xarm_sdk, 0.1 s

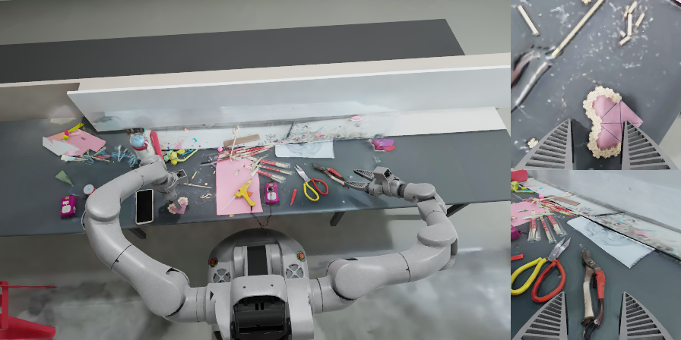R 527 -465 86, 58 55 -60, 69 -72 1, 69. L 497 355 31, 0 0 -100, -88 -47 0, 61. Camera -81 0 1358, 47 -2 -88, -7 -100 -2
right.set_servo_cartesian([526.8, -465.0, 86.4, 179.5, -53.0, 44.2])
right.set_gripper_position(488)
left.set_servo_cartesian([496.7, 355.3, 30.6, -179.8, 0.1, -61.8])
left.set_gripper_position(435)

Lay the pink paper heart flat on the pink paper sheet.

right.set_servo_cartesian([526.9, -465.0, 86.5, 179.4, -53.1, 44.1])
right.set_gripper_position(497)
left.set_servo_cartesian([497.5, 354.1, 18.2, -180.0, -0.3, -61.8])
left.set_gripper_position(356)
